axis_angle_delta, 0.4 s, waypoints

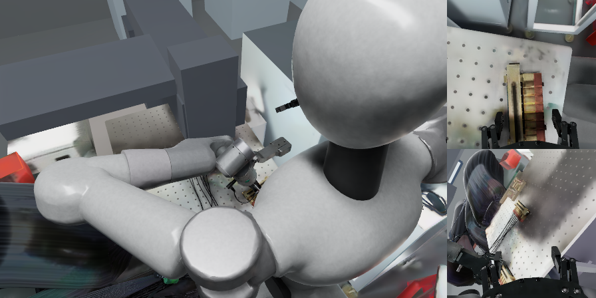R 427 -245 141, 23 93 -27, 60 -36 -71, 70. L 250 -44 30, 5 -41 -91, -99 -13 0, 69. Camera -132 297 816, 56 -32 -76, -49 -87 0

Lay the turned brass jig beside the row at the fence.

right position: 0.0 0.0 0.0; gripper: 7.0
left position: 0.1 0.0 -1.2; rotation: 0.33 -0.89 -0.31 0.3; gripper: 7.0
